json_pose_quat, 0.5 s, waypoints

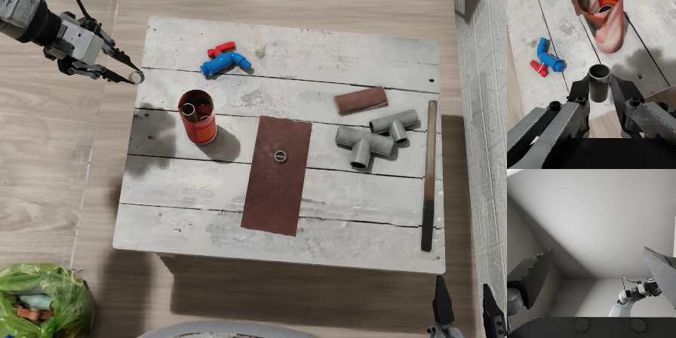R 238 -245 522, 92 27 28, 19 33 -93, 85. L 536 239 382, -2 -66 -75, -90 34 -26, 21. Camera 129 -3 1239, 30 3 -95, 11 -99 0
{"right": {"position": [0.238, -0.245, 0.522], "rotation": [0.699, -0.428, 0.417, -0.392], "gripper": 0.085}, "left": {"position": [0.536, 0.239, 0.382], "rotation": [0.198, 0.497, -0.793, 0.290], "gripper": 0.021}}

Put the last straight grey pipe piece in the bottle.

{"left": {"position": [0.503, 0.227, 0.423], "rotation": [0.368, 0.574, -0.635, 0.364], "gripper": 0.000}}
